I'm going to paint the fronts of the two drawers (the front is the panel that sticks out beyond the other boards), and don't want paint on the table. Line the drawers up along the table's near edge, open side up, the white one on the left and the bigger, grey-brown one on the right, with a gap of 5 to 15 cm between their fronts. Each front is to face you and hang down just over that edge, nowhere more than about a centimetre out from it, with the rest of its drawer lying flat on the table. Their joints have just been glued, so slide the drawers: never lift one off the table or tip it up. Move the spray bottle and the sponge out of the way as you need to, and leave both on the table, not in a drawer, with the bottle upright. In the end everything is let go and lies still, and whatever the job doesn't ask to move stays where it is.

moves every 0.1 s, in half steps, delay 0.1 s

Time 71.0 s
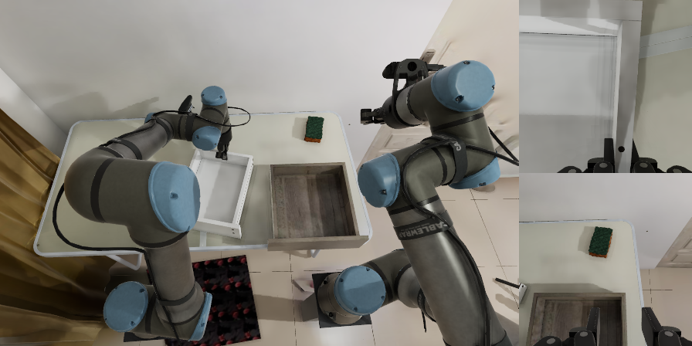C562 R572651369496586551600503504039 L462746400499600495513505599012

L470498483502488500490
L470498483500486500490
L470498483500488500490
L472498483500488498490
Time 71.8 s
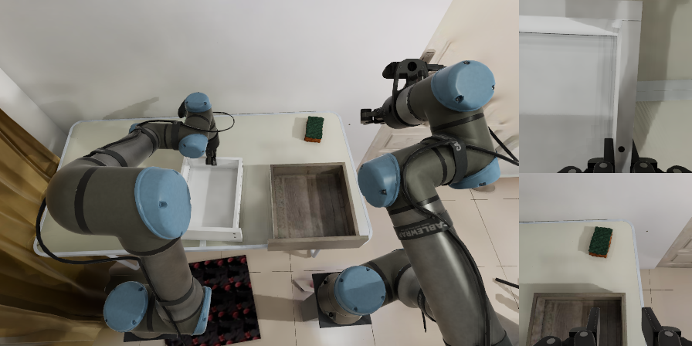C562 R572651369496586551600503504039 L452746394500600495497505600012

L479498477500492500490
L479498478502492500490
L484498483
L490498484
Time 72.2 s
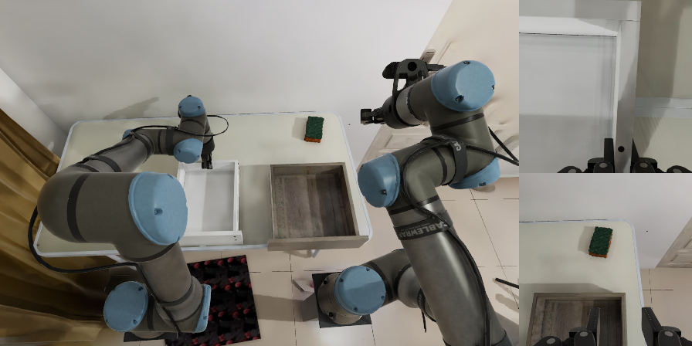C562 R572651369496586551600503504039 L448746390500600495493505600012

L495498483502500500490
L495498479
L495498481504500501490
L495498483
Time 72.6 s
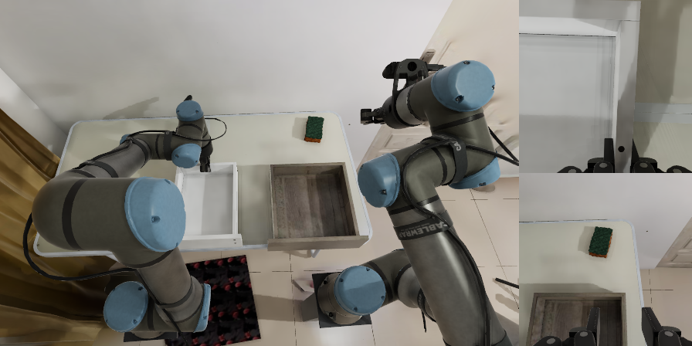C562 R572651369496586551600503504039 L447746387500600496493504600012

L494498485504500499490
L496498487
L498500490
L499500492502500500490
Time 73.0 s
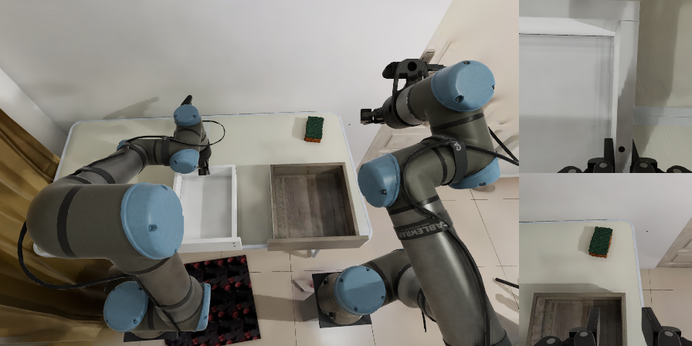C562 R572651369496586551600503504039 L447746385501600498492502600012

L497500491
L497498491504502501490
L497496493
L497498491
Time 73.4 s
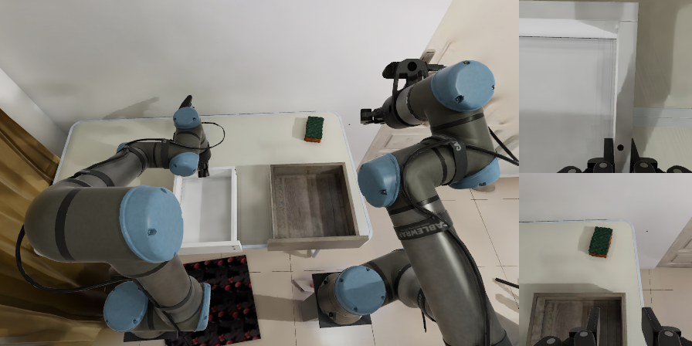C562 R572651369496586551600503504039 L446746383500600499493501600012

L497498491
L499498494502502500490
L499498494
L499500494
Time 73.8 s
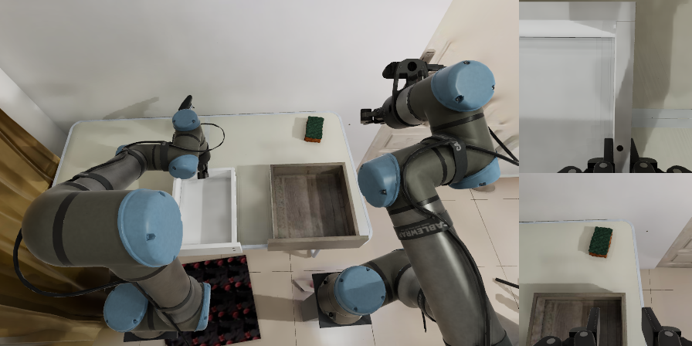C562 R572651369496586551600503504039 L446746382500600500494500600012

L499500494
L499498494
L499498494502500500490
L499498494
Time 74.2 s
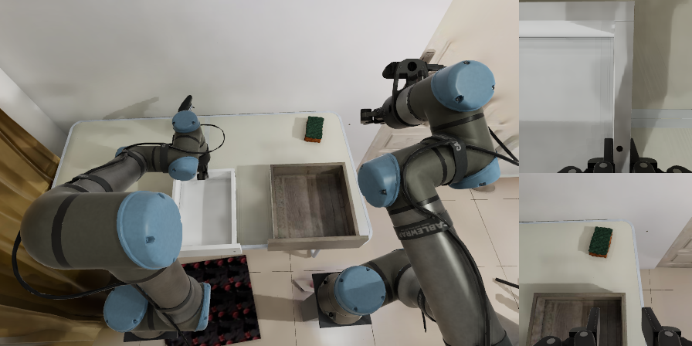C562 R572651369496586551600503504039 L446746381500600500494500600012

L499500494502502500490
L499500494
L497500493
L497498495502500500490
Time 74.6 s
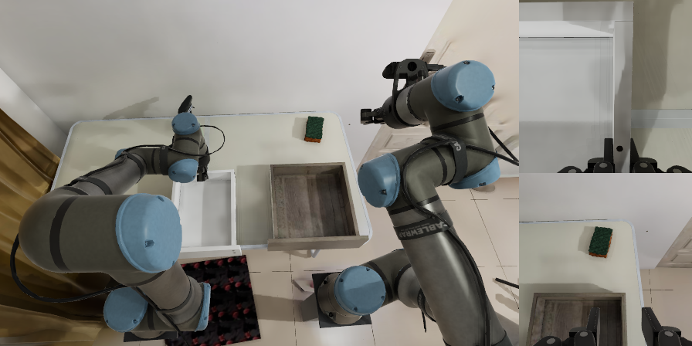C562 R572651369496586551600503504039 L446746380500600501495499600012

L498498498
hold
hold
hold
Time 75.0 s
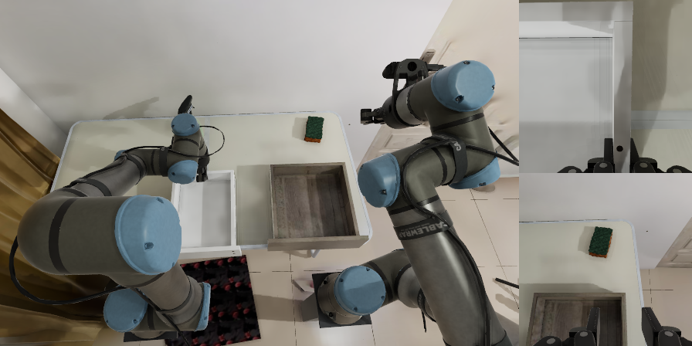C562 R572651369496586551600503504039 L445746380500600502495498600012

hold
L500500502
L499500504500502498490
L499500506
L501500508
L501500508
L501500506500502500490
L499500506
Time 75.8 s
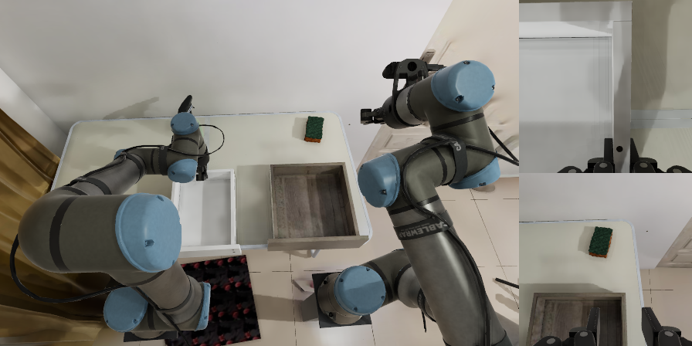C562 R572651369496586551600503504039 L445746381500600502496498600012

L499500506
L499500506
L499500506
L499500506
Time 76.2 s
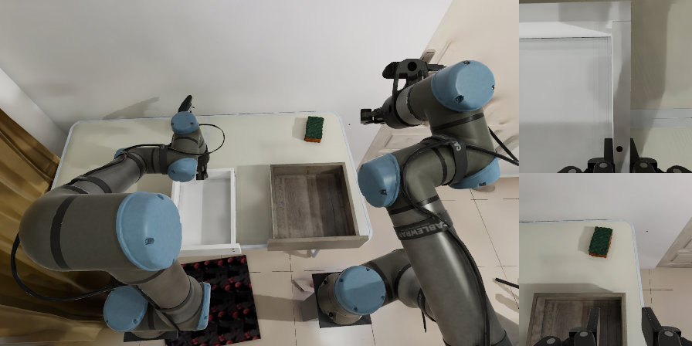C562 R572651369496586551600503504039 L445746382500600502496498600012

L499500506
L499500506
L499500506
L499500506
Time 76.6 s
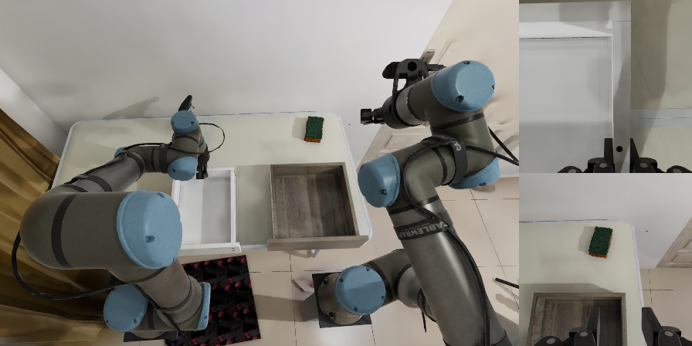C562 R572651369496586551600503504039 L445746383500600502496498600012

hold
hold
hold
hold
L500500502500502500527
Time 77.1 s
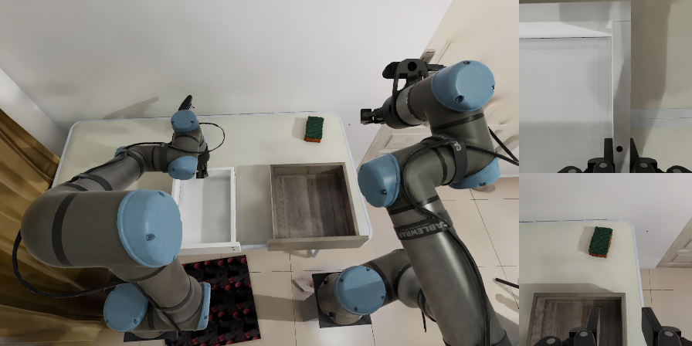C562 R572651369496586551600503504039 L445746383500600502496498600012

L500500502500502500527
L500500500500502500527
L500502498500500500518
L500502498500500500506
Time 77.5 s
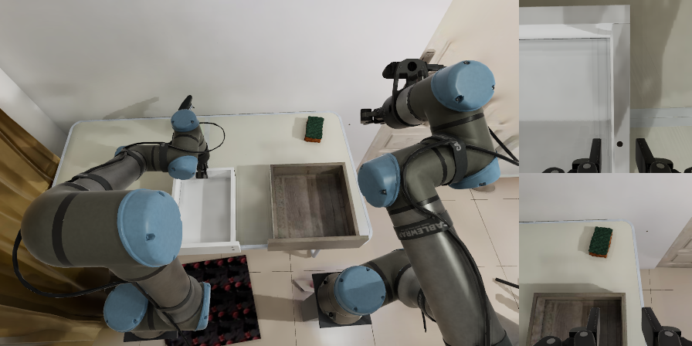C562 R572651369496586551600503504039 L445746383501600502497498600039

L500502498
L498502498
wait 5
L500486498
L500470498
L500440502
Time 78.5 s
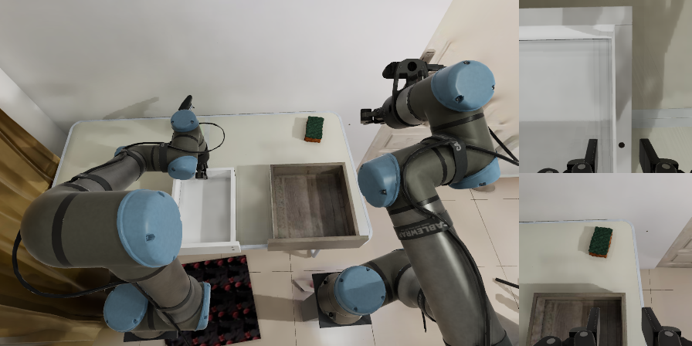C562 R572651369496586551600503504039 L445744383501600501497499600039

L501420504
L501408504
L500408502
L500442502
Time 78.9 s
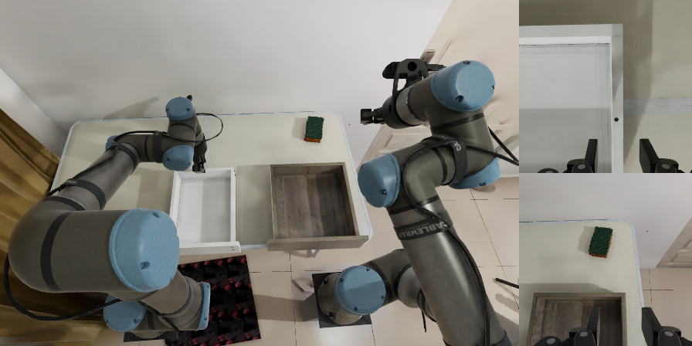C562 R572651369496586551600503504039 L445729383501600501497499600039

L500474502
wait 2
L500498502
L496492501502502500500
L490486502502506500500
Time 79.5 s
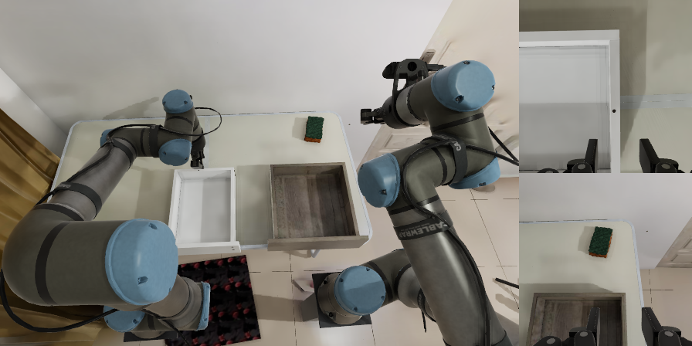C562 R572651369496586551600503504039 L445726383500600502498498600039

L481478503504510499500
L475472504505514497500
L470464508507518497500
L465460505507522497500
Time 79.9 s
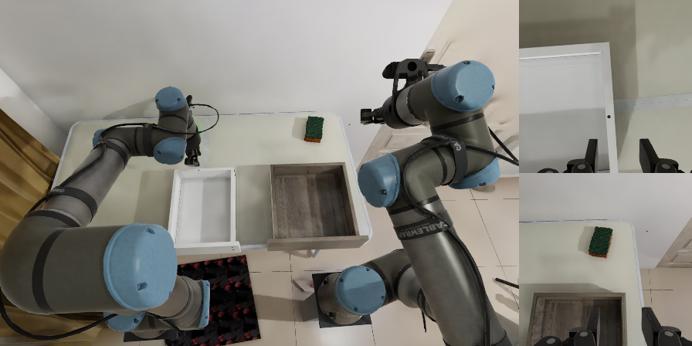C562 R572651369496586551600503504039 L441722384502600505506495600039

L461452506509524497500
L457446503509526497500
L453442503510528500500
L449440500512530500500
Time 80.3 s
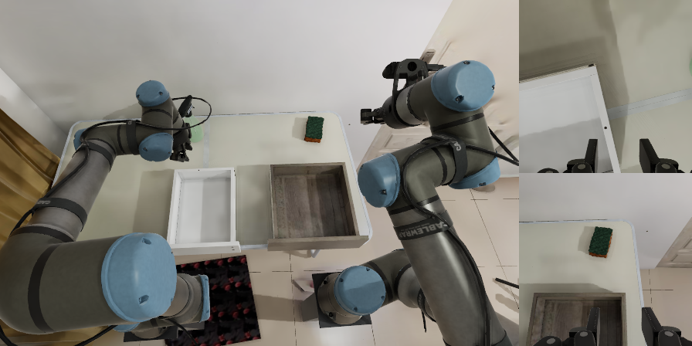C562 R572651369496586551600503504039 L433713385504599509522490597039

L446436498514532500500
L444432495514534500500
L445430491516536502500
L443430489515536504500
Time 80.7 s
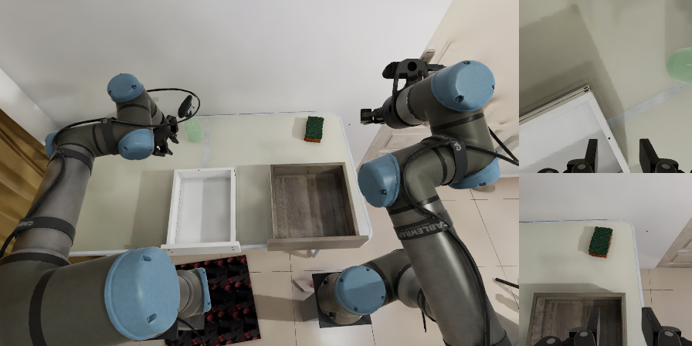C562 R572651369496586551600503504039 L423701384507598517542482589039

L444428485517536507500
L444428481517538509500
L447428477517538509500
L449430474517538511500
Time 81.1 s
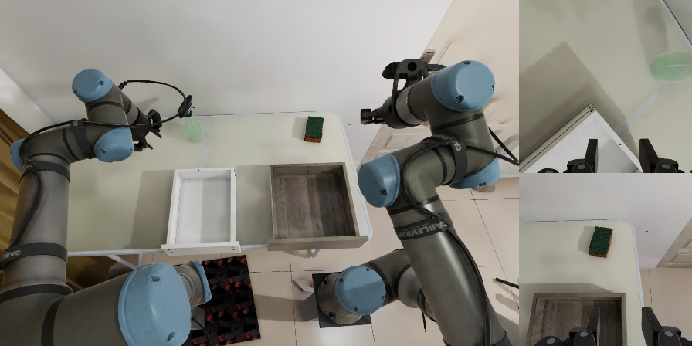C562 R572651369496586551600503504039 L412688381507596526563476574039

L452430472516538513500
L454432469516538515500
L456432469516538517500
L461436466516536517500
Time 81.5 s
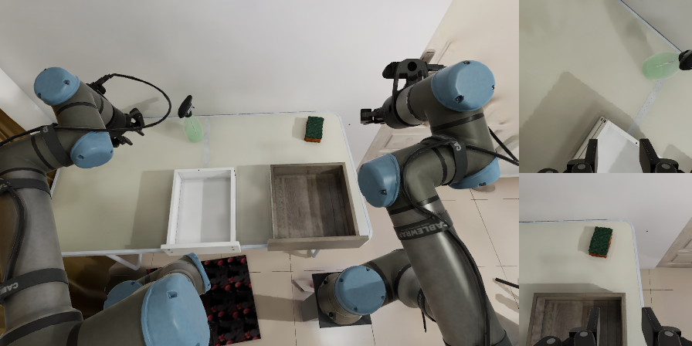C562 R572651369496586551600503504039 L403676376506594534581476554039

L467438466515534519500
L469444465513532518500
L473446465513532520500
L477450466511530520500
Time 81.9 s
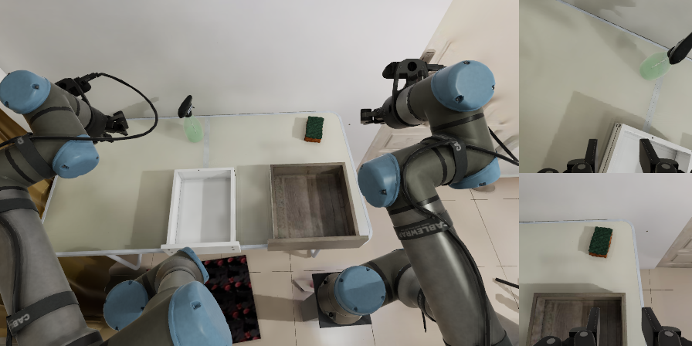C562 R572651369496586551600503504039 L397665369503591541593482533039

L481452469511528520500
L484458471509526518500
L486462472507524517500
L490468474506520515500
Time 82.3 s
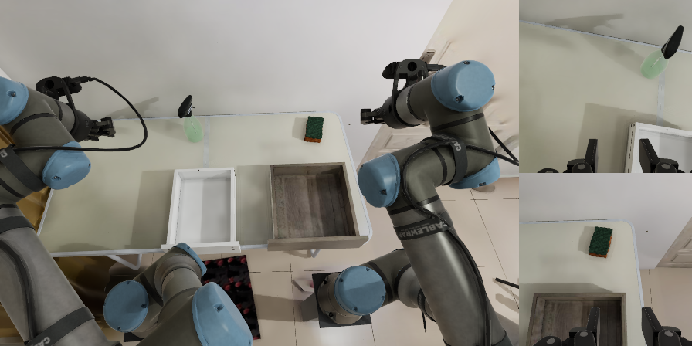C562 R572651369496586551600503504039 L394657364500589546598492516039

L493472479506518515500
L495476481504514513500
L496480485504512511500
L498486490503508507500
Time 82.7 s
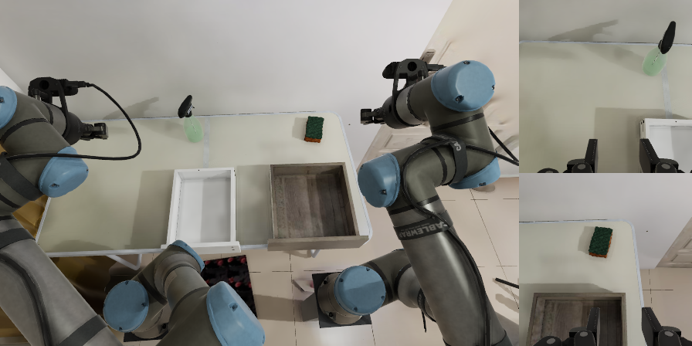C562 R572651369496586551600503504039 L393653360497587549600501506039

L499492494501506504500
L501498496
hold
hold
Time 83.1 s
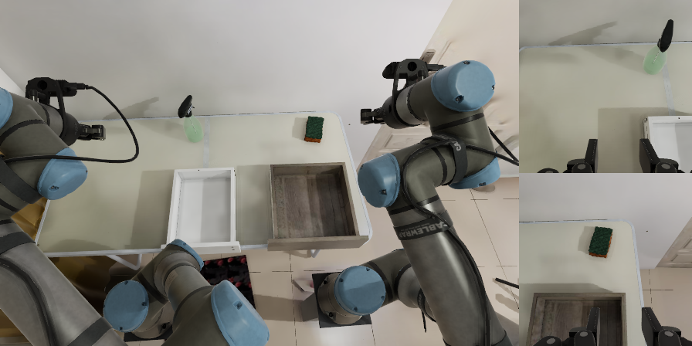C562 R572651369496586551600503504039 L392652359496587549600502503039

hold
hold
hold
hold
